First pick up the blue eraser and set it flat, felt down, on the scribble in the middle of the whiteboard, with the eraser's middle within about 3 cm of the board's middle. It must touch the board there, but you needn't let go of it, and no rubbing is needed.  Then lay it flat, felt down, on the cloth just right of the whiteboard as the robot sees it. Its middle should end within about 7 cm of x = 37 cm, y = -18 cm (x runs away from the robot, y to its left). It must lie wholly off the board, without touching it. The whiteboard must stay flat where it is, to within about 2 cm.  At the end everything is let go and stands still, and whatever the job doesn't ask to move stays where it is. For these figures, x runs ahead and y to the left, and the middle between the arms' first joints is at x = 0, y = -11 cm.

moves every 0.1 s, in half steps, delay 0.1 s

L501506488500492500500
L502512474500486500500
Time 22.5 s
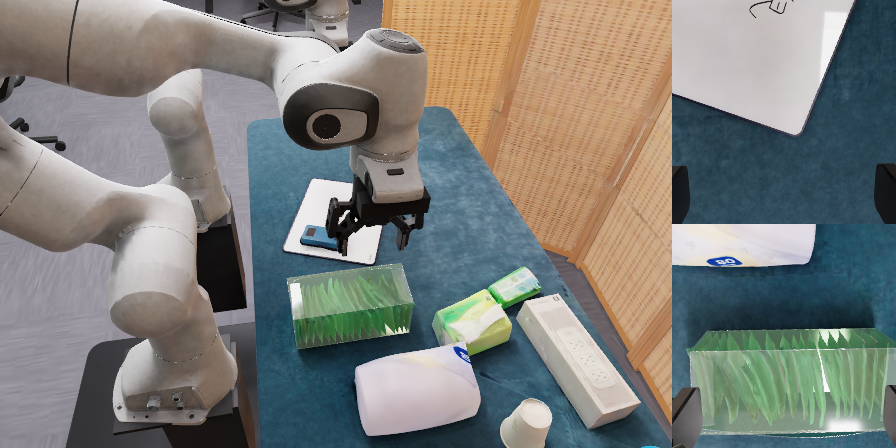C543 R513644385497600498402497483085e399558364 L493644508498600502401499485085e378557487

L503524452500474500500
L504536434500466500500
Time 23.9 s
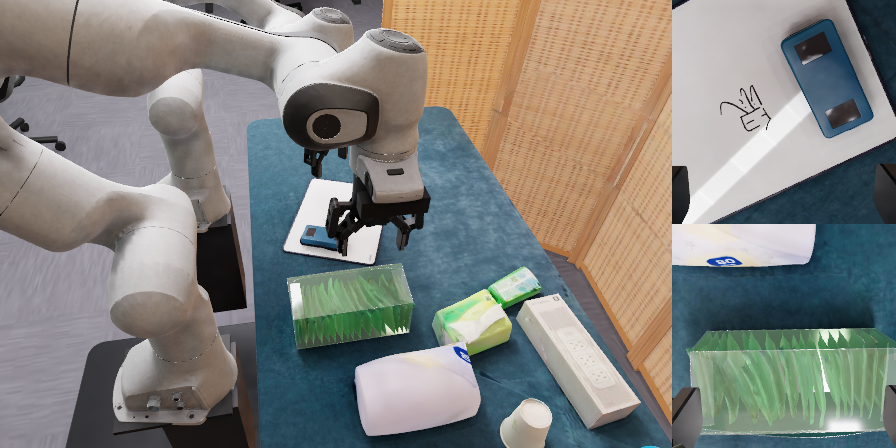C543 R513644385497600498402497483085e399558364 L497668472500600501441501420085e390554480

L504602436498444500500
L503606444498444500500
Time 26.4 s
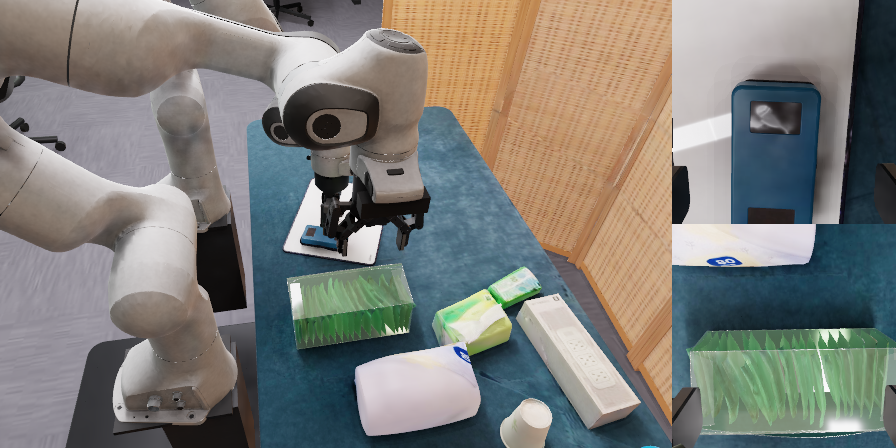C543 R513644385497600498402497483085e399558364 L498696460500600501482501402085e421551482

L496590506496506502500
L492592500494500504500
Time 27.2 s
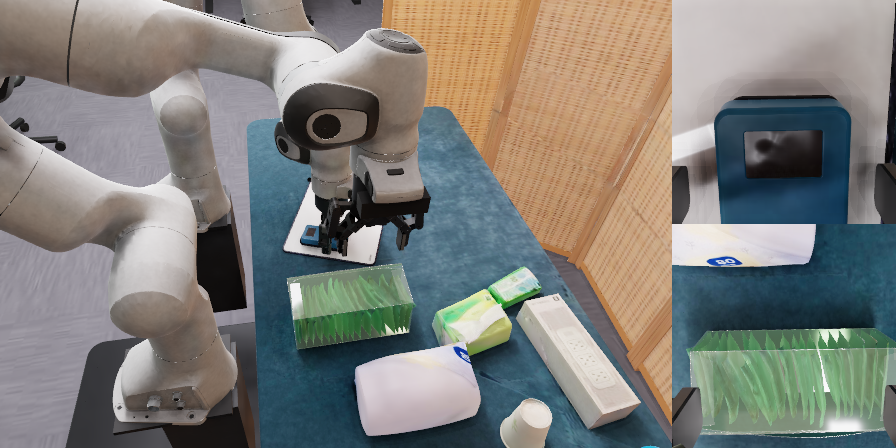C543 R513644385497600498402497483085e399558364 L497712461499600500478499402085e445556493

L502498500502498498460
L500500502502498500460
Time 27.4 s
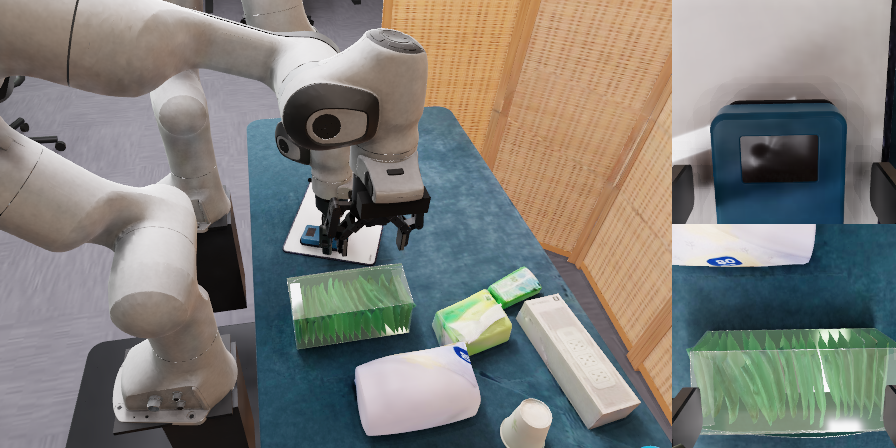C543 R513644385497600498402497483085e399558364 L498712460500600500478500402076e445556493

L500498502500500500460
L500498504500500500460
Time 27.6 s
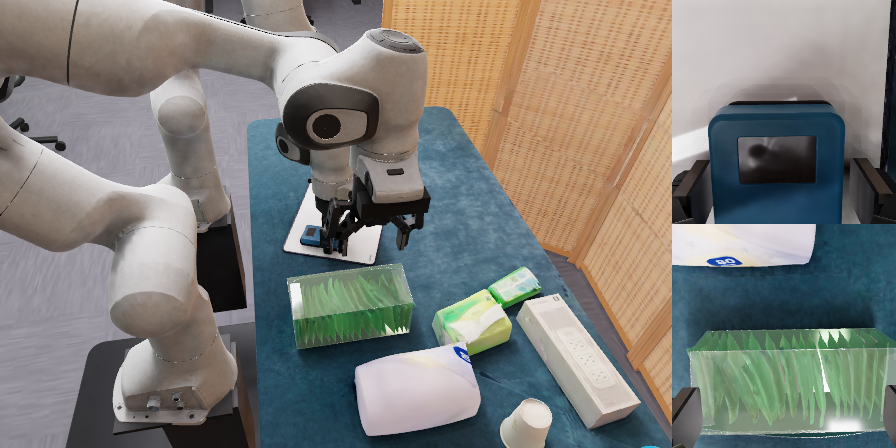C543 R513644385497600498402497483085e399558364 L498712460500600500478500402058e445556493

L500500504500500500460
L496502504500500502460
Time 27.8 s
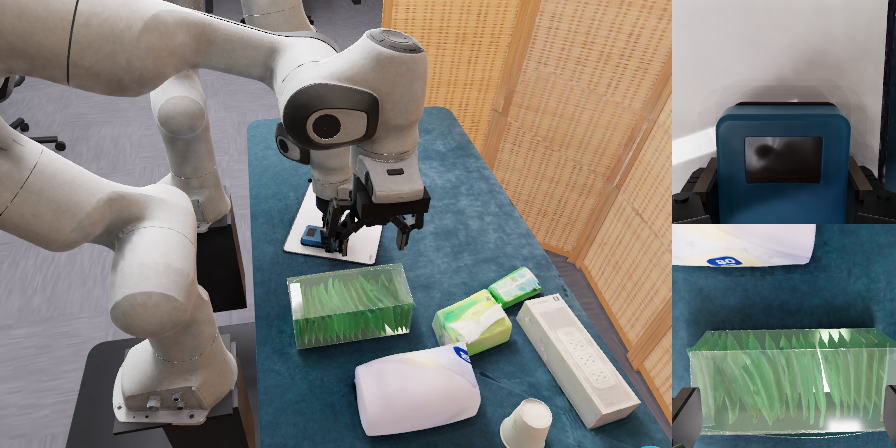C543 R513644385497600498402497483085e399558364 L498712460500600500478500402050e445556492

L496502504500500502460
L496502502500500502460
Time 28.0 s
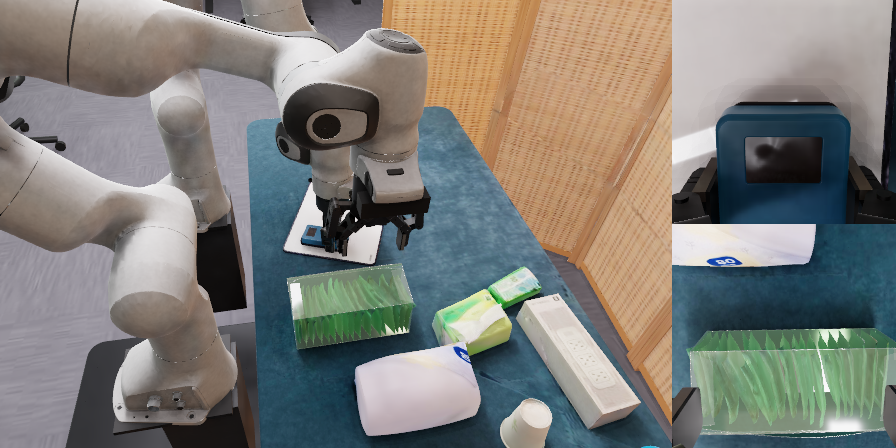C543 R513644385497600498402497483085e399558364 L498712460500600500479500402050e445556493

L496502502
L496502502
L496502502
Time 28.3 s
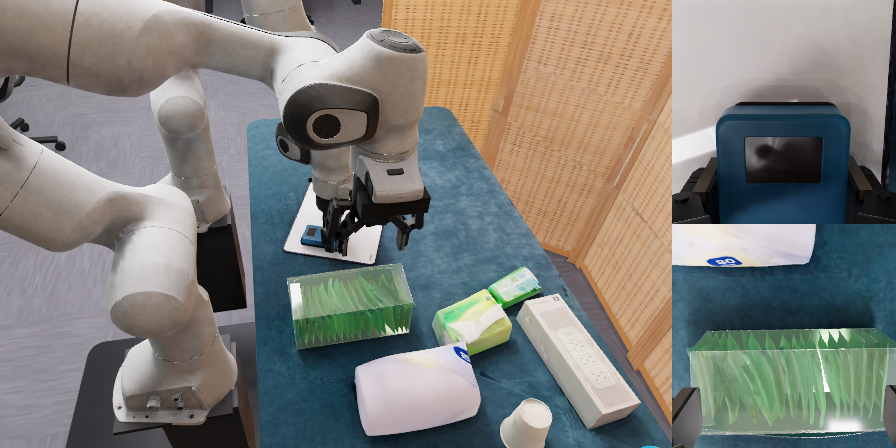C543 R513644385497600498402497483085e399558364 L498712460500600500479500402050e445556493

L496502502
L496502502
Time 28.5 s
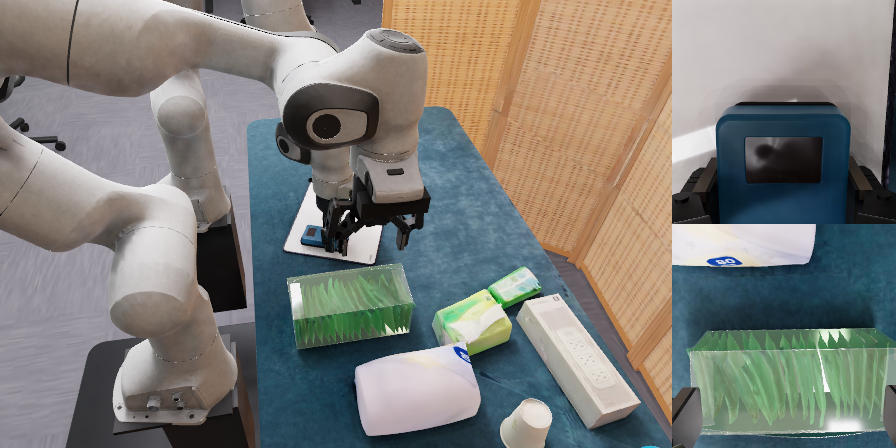C543 R513644385497600498402497483085e399558364 L498712461500600500479500402050e445556493

L496502500
L496502500
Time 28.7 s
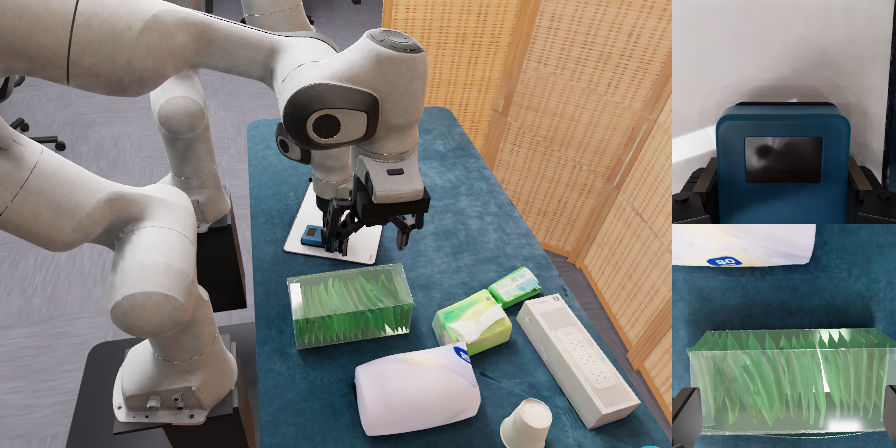C543 R513644385497600498402497483085e399558364 L498712461500600500479500402050e445556493

L496502500
L496502500
L496502500
L496502500
L496502500
L496500500
L496500500
L496500500
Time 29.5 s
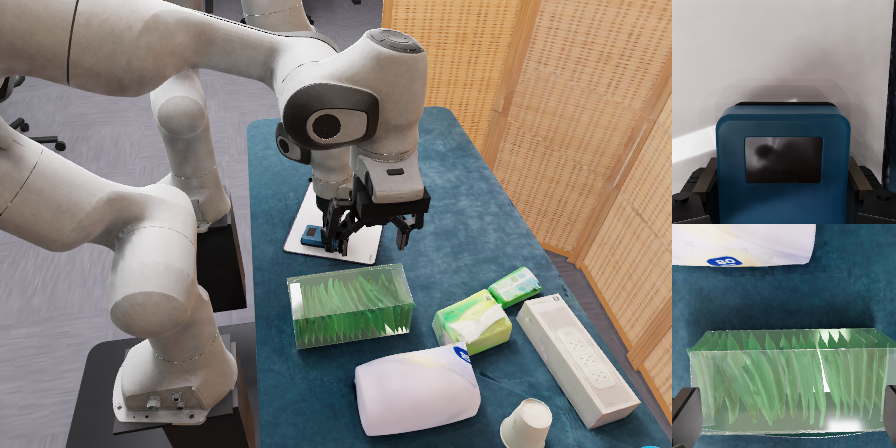C543 R513644385497600498402497483085e399558364 L498712461500600500479500402050e445556493

L498482502
L502464502
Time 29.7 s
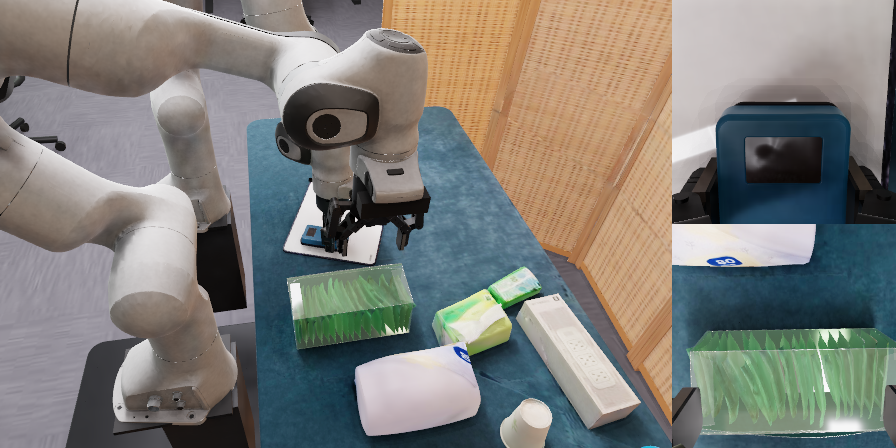C543 R513644385497600498402497483085e399558364 L498712460500600500479500402050e445556493

L511442523502494500490
L525424550504488494490
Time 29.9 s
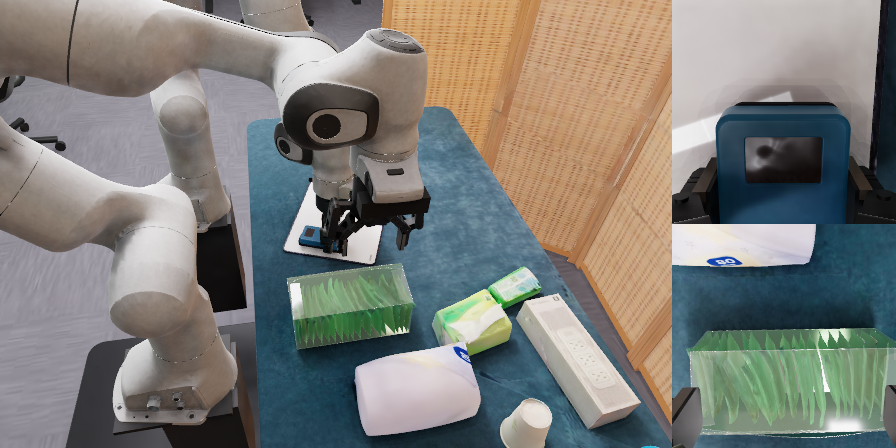C543 R513644385497600498402497483085e399558364 L497711459497600498479497402050e443555492

L539430585507484490490
L543444609509482489490
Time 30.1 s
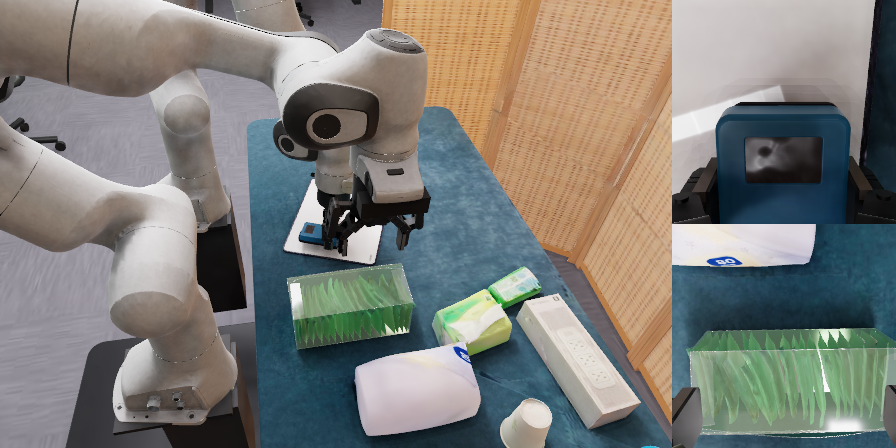C543 R513644385497600498402497483085e399558364 L498708460495600496483495402050e439554490

L539460607511484491490
L540484605508482493490
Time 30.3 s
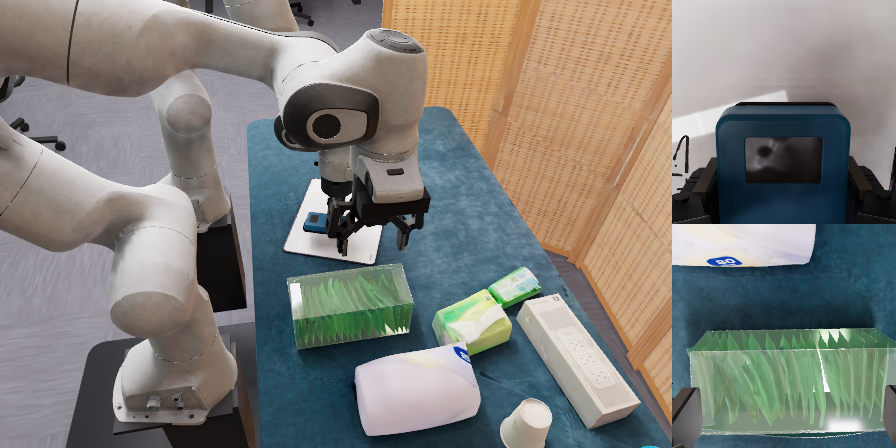C543 R513644385497600498402497483085e399558364 L500704467497600497487497401050e434552489

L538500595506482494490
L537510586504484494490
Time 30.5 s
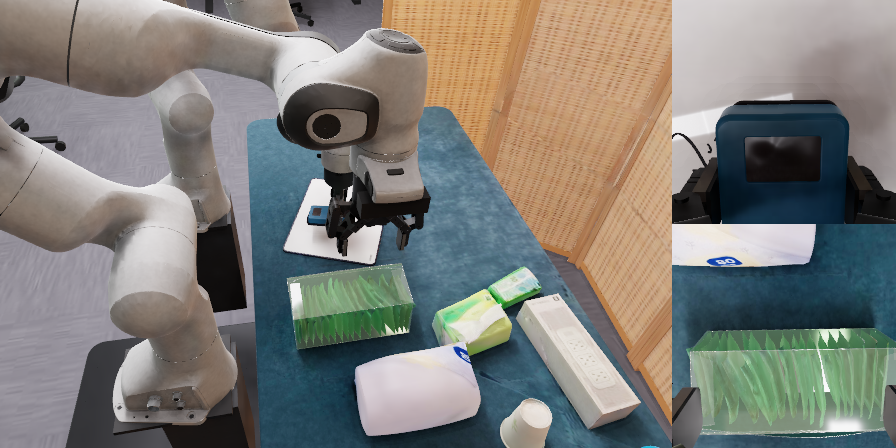C543 R513644385497600498402497483085e399558364 L502704474497600499491499400048e433552490

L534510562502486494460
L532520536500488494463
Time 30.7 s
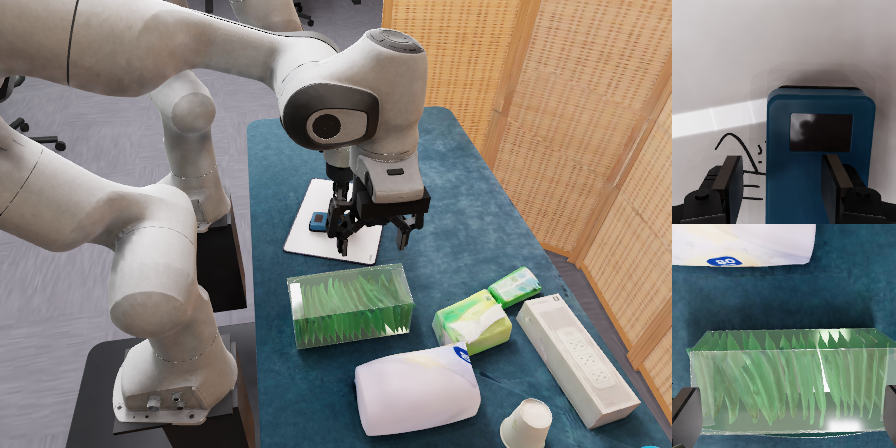C543 R513644385497600498402497483085e399558364 L503705481497600500494500400033e434552492

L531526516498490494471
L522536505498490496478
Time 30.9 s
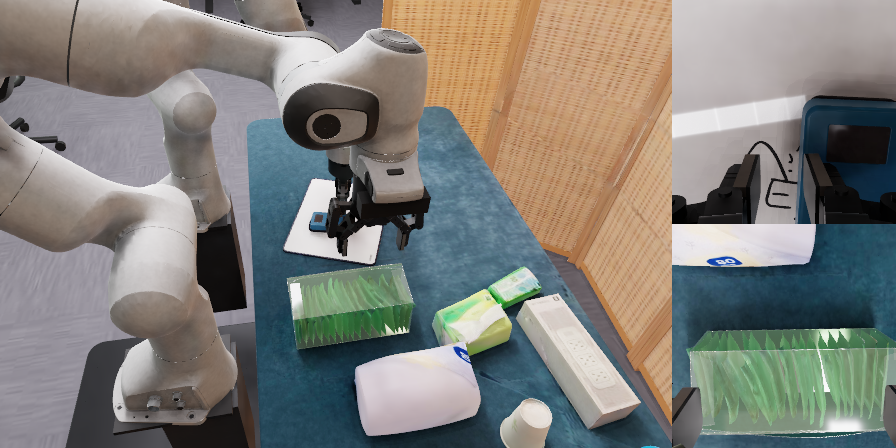C543 R513644385497600498402497483085e399558364 L505705484498600502496502400018e435553493

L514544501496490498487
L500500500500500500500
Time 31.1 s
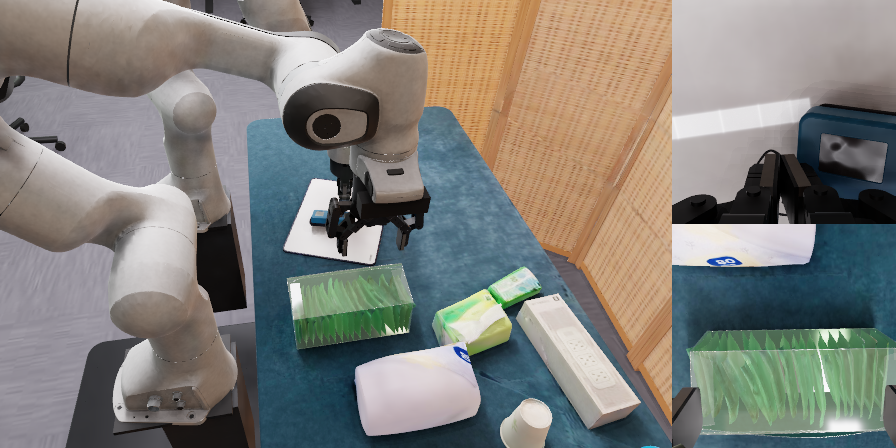C543 R513644385497600498402497483085e399558364 L505705485498600503496502400003e437553494

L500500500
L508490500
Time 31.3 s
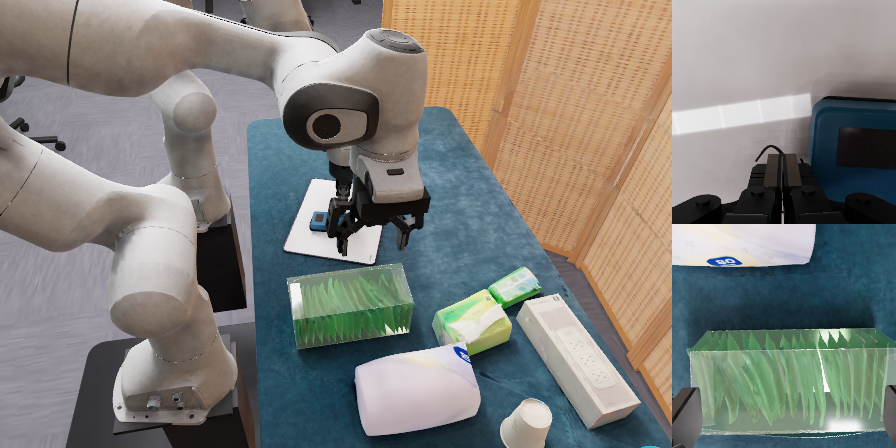C543 R513644385497600498402497483085e399558364 L504707485497600502496502400001e438553495

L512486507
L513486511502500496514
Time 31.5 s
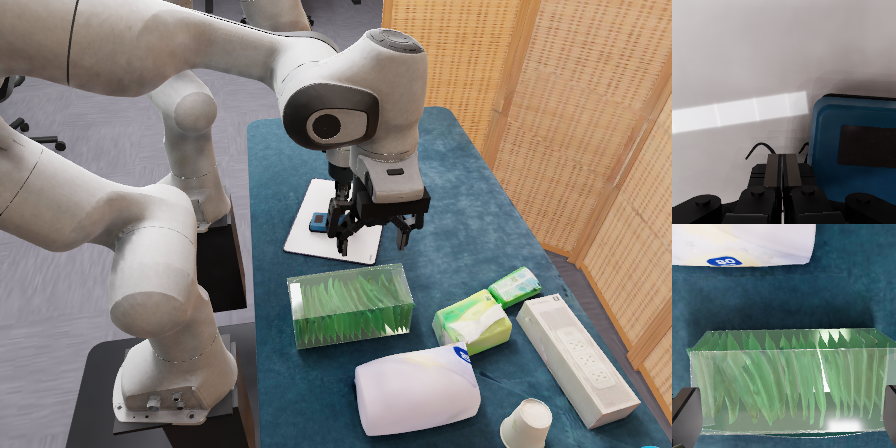C543 R513644385497600498402497483085e399558364 L504707484496600501496501400001e438553495

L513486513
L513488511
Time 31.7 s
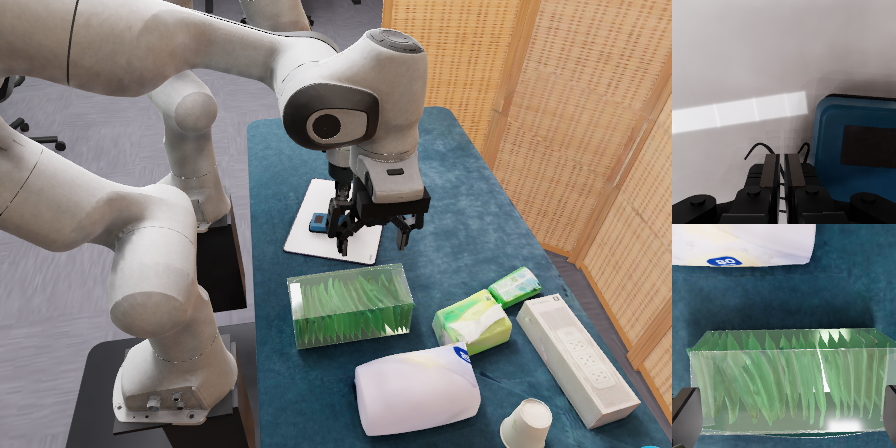C543 R513644385497600498402497483085e399558364 L504707484496600501496501400009e438553495

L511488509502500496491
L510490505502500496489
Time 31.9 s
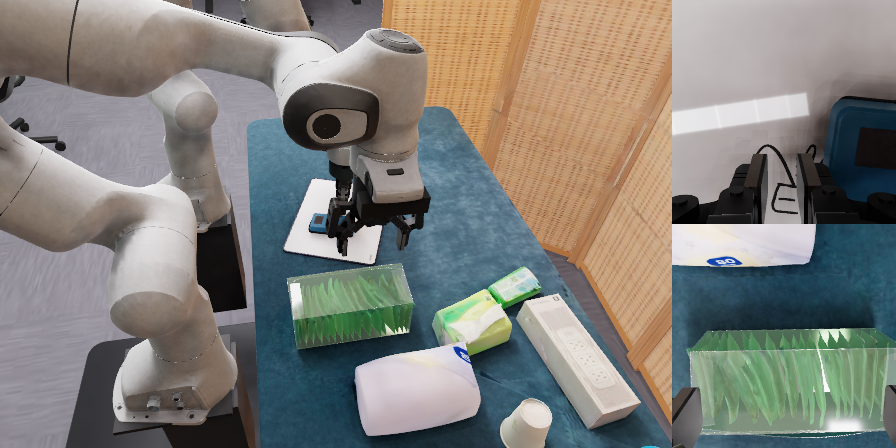C543 R513644385497600498402497483085e399558364 L504706485497600502496501400014e437553495

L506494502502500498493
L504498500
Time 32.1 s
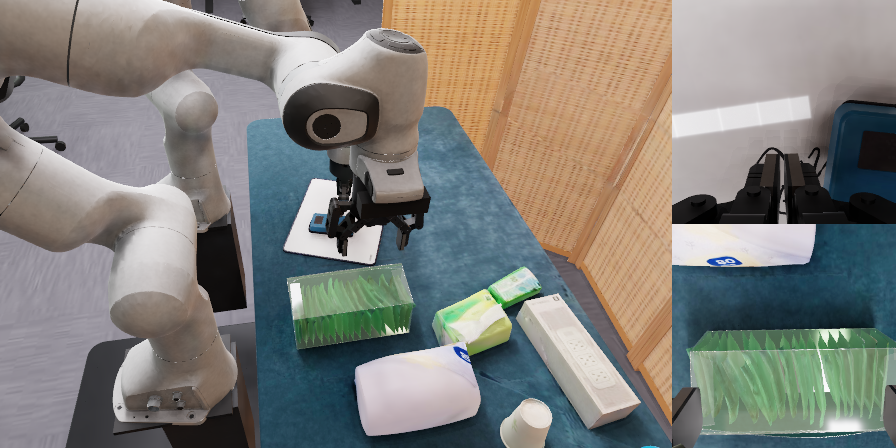C543 R513644385497600498402497483085e399558364 L505705485498600502496502400004e437553495

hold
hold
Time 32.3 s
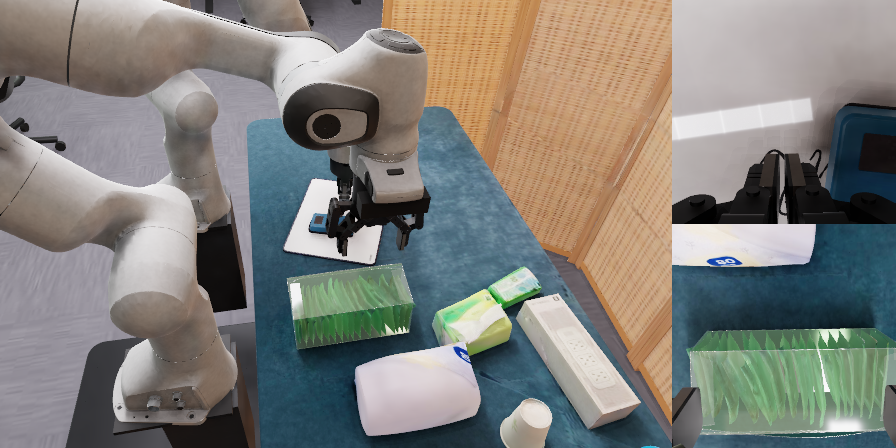C543 R513644385497600498402497483085e399558364 L505705485498600503496502400005e436553494

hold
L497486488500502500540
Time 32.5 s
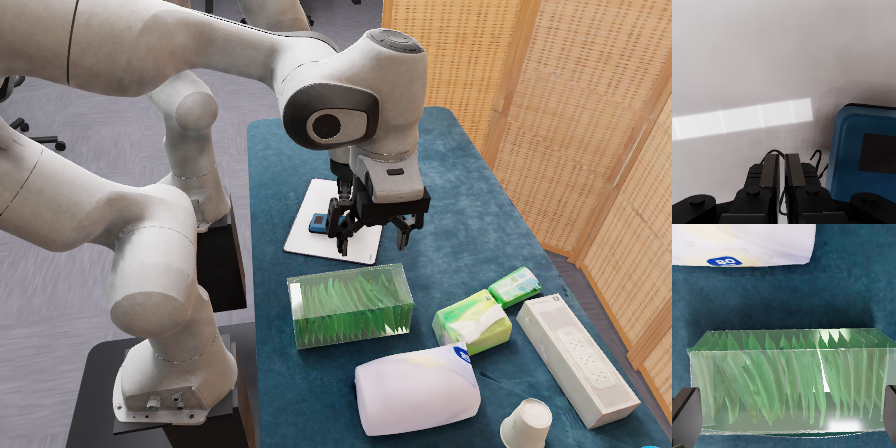C543 R513644385497600498402497483085e399558364 L505705485498600503496502400005e436553494

L493472478498506500540
L489452455498512500540
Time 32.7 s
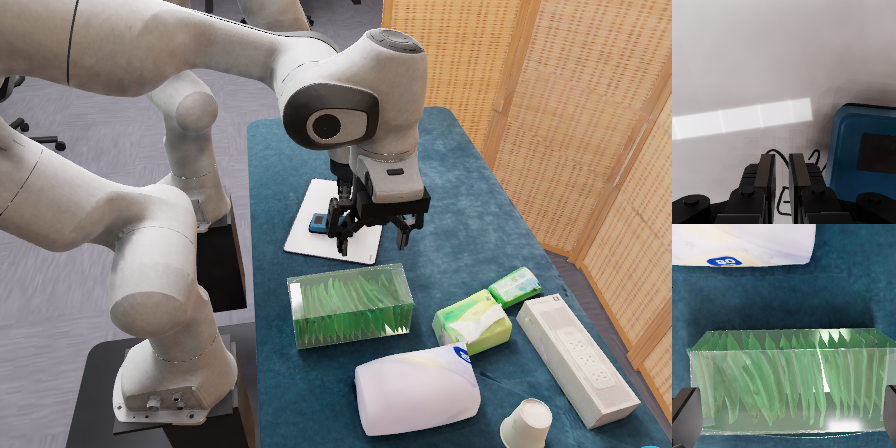C543 R513644385497600498402497483085e399558364 L505705485498600502496502400013e436553494

L486436439498518498540
L484442437500518496540
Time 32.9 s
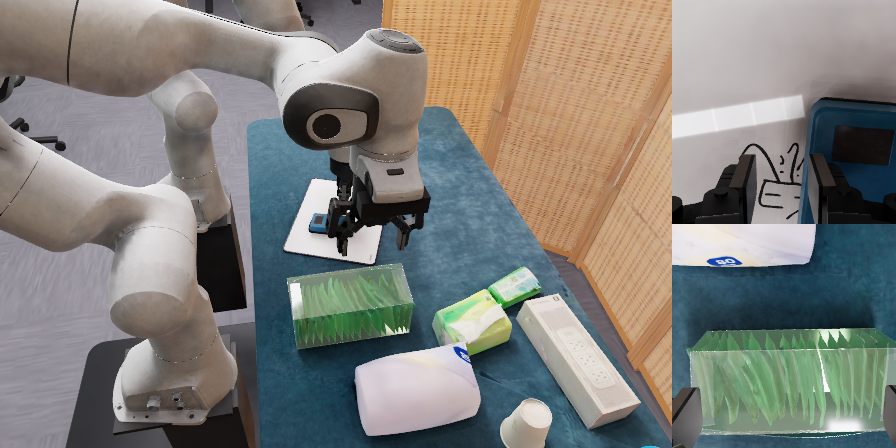C543 R513644385497600498402497483085e399558364 L505702481497600500494500400030e433552491

L482452439502516494540
L484470463502510496540
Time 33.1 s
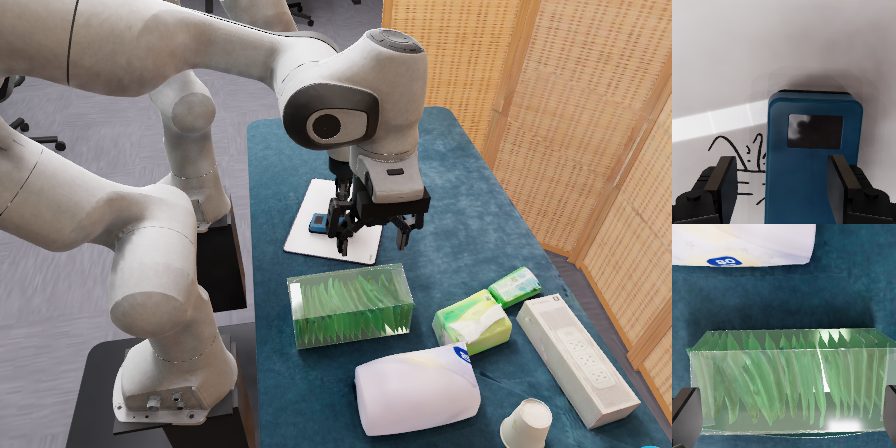C543 R513644385497600498402497483085e399558364 L504698476498600499490499401047e427551486

L485486485502506498534
L488496501500504498525
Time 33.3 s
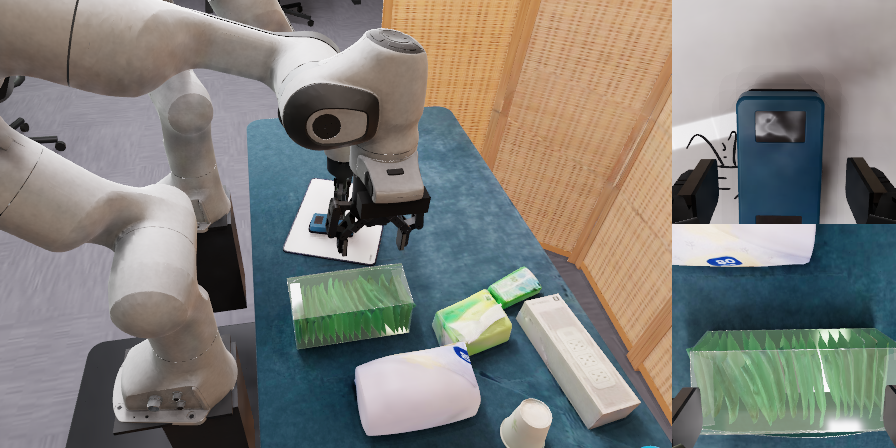C543 R513644385497600498402497483085e399558364 L504695472499600500487500401064e423551483

L490502507500502500517
L490504505500502500509
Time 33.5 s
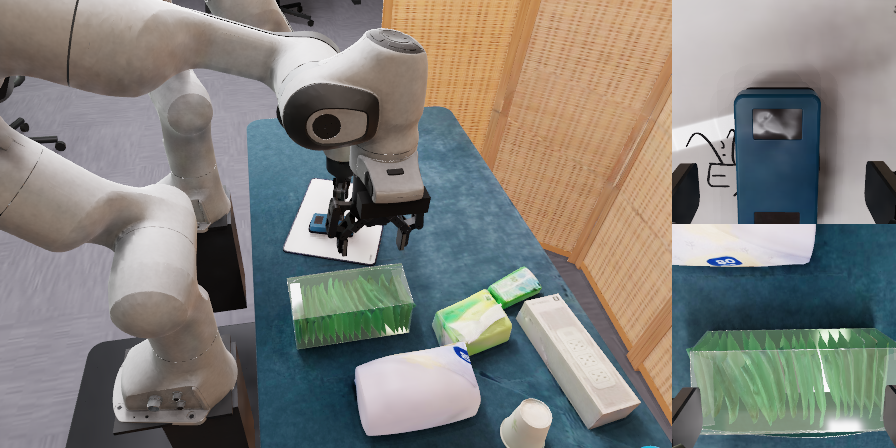C543 R513644385497600498402497483085e399558364 L504695472499600501486501401080e422551482

L492502505
L494502506
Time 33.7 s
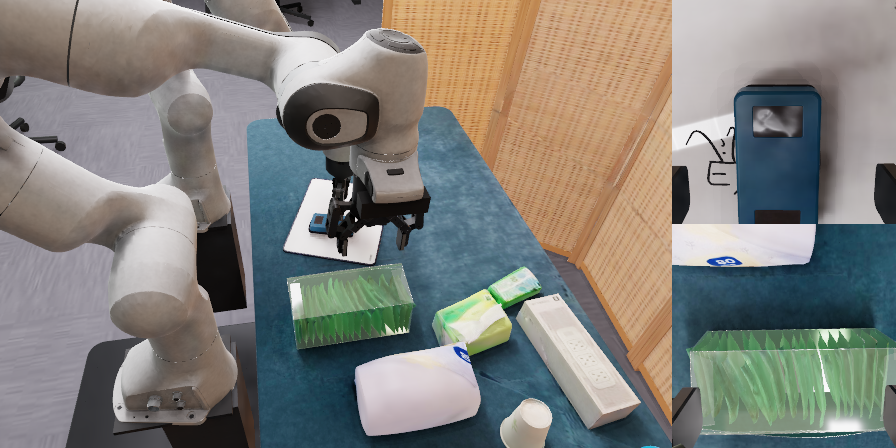C543 R513644385497600498402497483085e399558364 L503695472499600501486500401085e422551482

L496500504
hold
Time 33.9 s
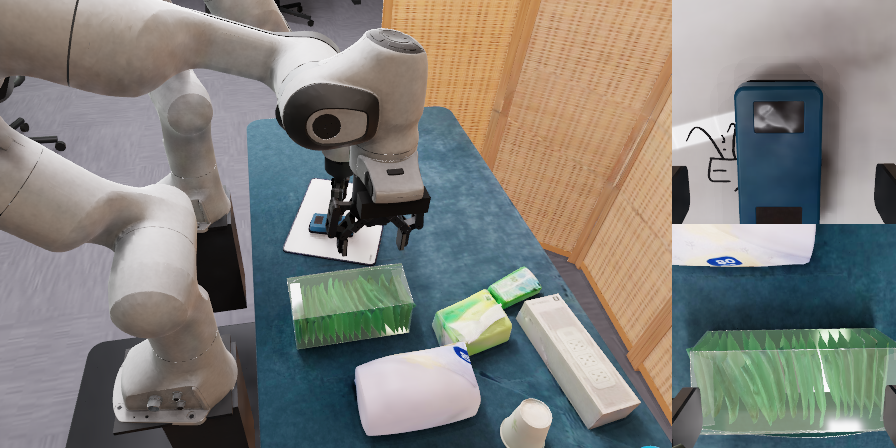C543 R513644385497600498402497483085e399558364 L502696472499600501486500401085e422551482

hold
hold
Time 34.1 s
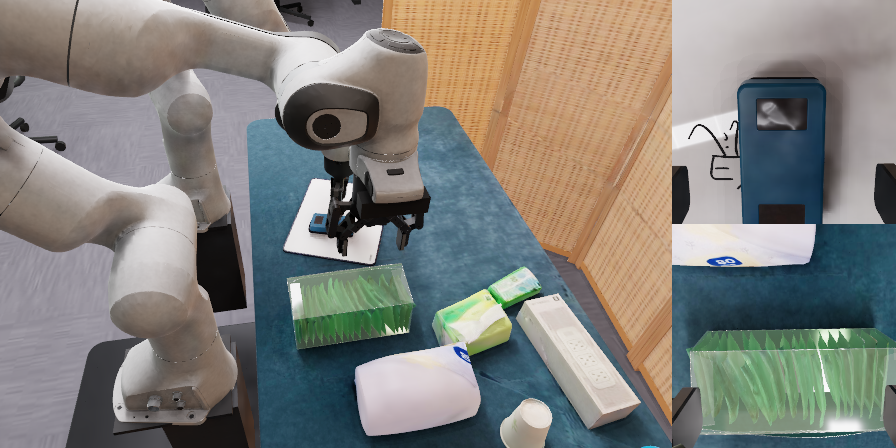C543 R513644385497600498402497483085e399558364 L502695473499600501486500401085e422551482

hold
hold
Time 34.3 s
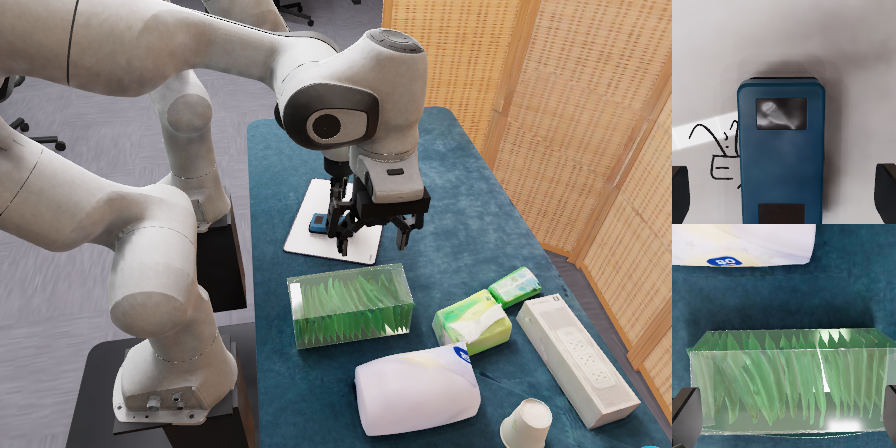C543 R513644385497600498402497483085e399558364 L502695473499600501485501401085e421551482

hold
hold
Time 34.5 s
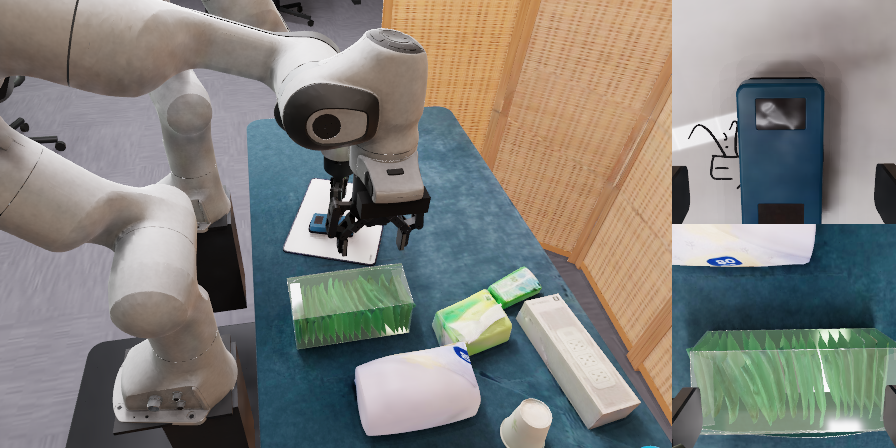C543 R513644385497600498402497483085e399558364 L502695472499600501485501401085e421551482

L500526500
L500548500
L498576498
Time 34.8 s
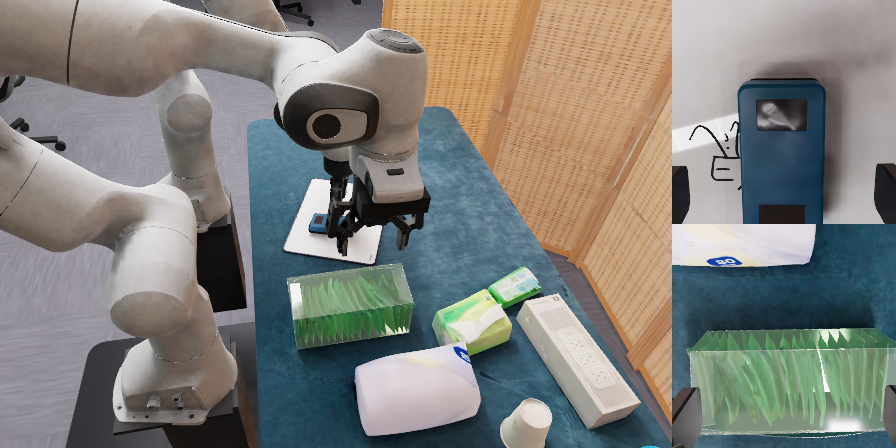C543 R513644385497600498402497483085e399558364 L502696473500600501485501401085e422551482

L498596494
L501596486492496503500
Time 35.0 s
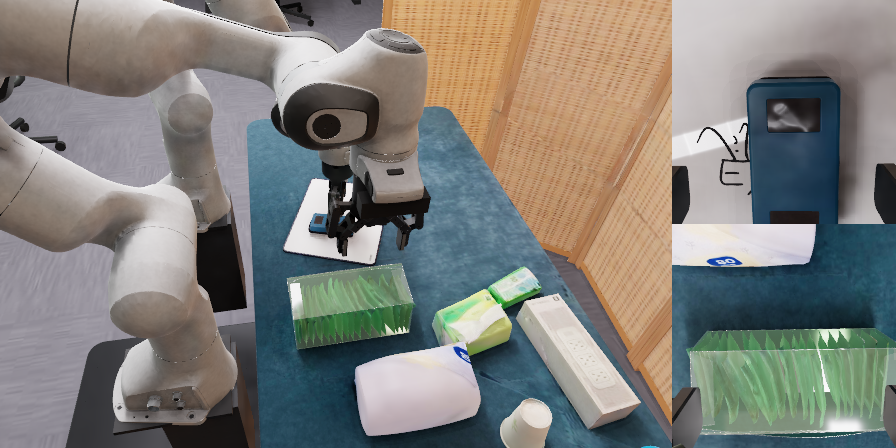C543 R513644385497600498402497483085e399558364 L501699475501600505484505401085e426551485

L503592480488494505500
L507566480486494505500
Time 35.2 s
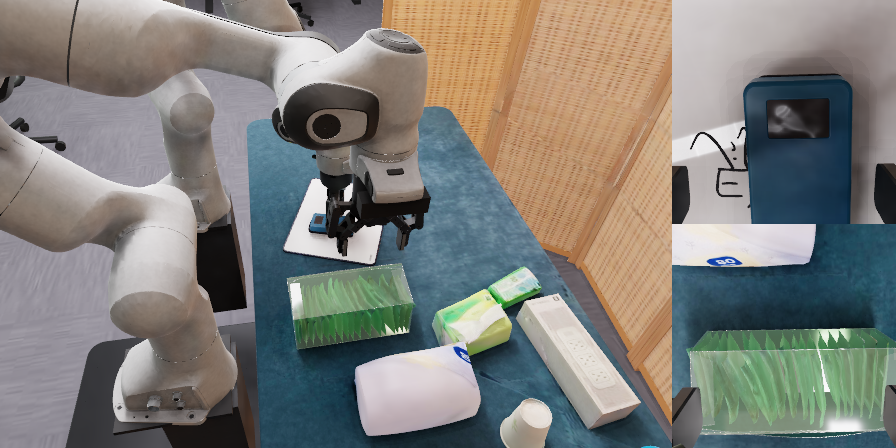C543 R513644385497600498402497483085e399558364 L500706475501600505483506402085e434552490

L513542481490494503500
L517522481494496502500
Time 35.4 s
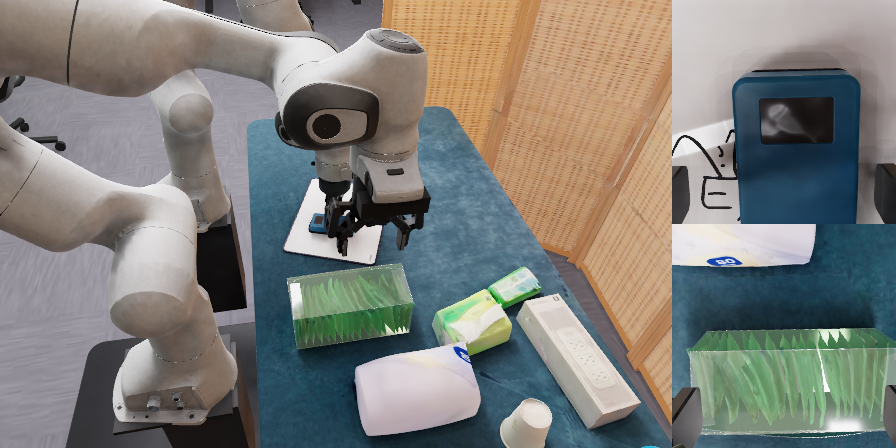C543 R513644385497600498402497483085e399558364 L499710475500600503484503401085e440554495

L519510483
L519504485498496500460
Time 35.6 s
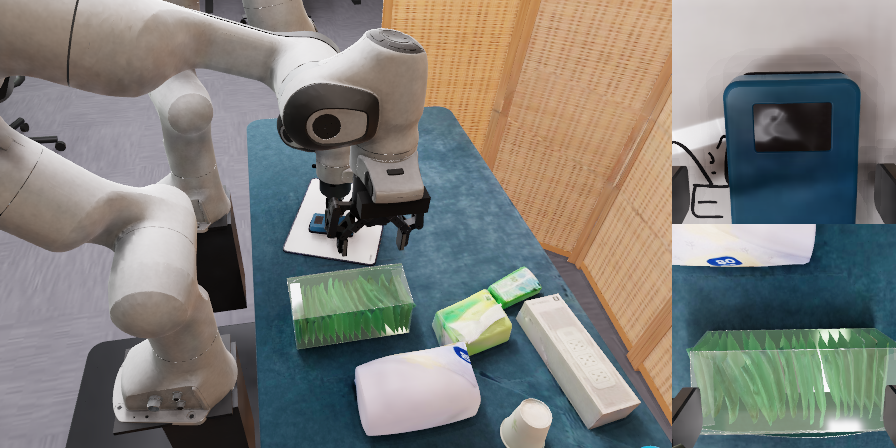C543 R513644385497600498402497483085e399558364 L500712474499600501484501401085e443555497

L517504489498496500460
L512506493498498500460
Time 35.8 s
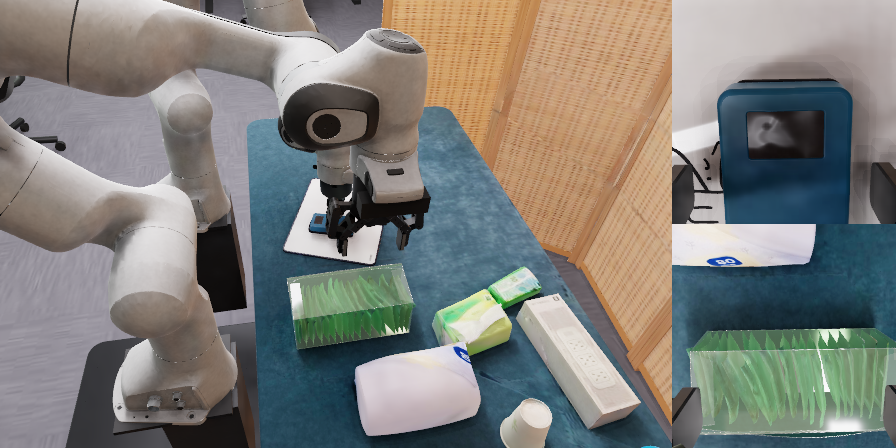C543 R513644385497600498402497483085e399558364 L501711473500600501485501401076e443555497

L506508494498498502460
L502508498498498502460
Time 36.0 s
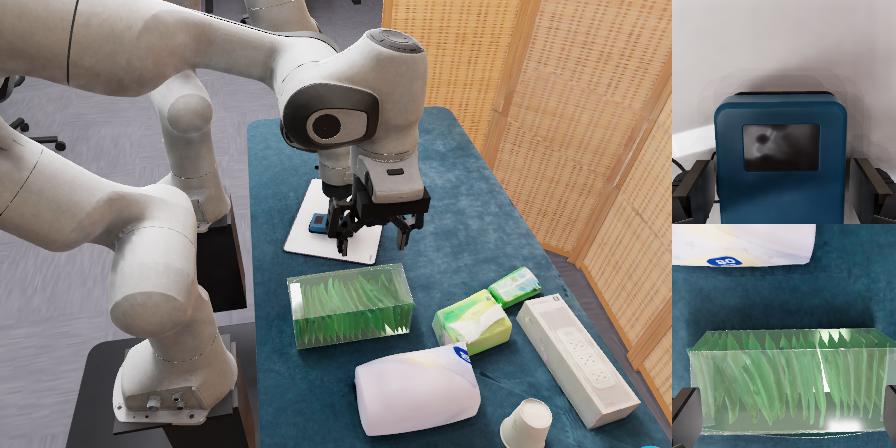C543 R513644385497600498402497483085e399558364 L502712473500600501485501401058e444556497

L500504500498498502460
L498504502500500502460
